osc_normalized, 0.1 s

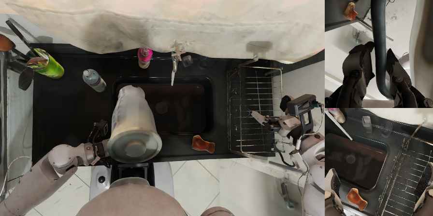R 367 -431 521, 74 31 -60, 37 -93 -2, 115. L 241 1 320, 24 -94 -24, 56 -7 83, 16. Camera 306 -8 1079, 8 -14 -99, -1 -99 14

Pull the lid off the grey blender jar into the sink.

[0.021, 0.074, -0.053, -0.003, 0.031, 0.007, -0.77, 0.014, -0.061, -0.042, -0.005, 0.078, -0.001, 1.00]
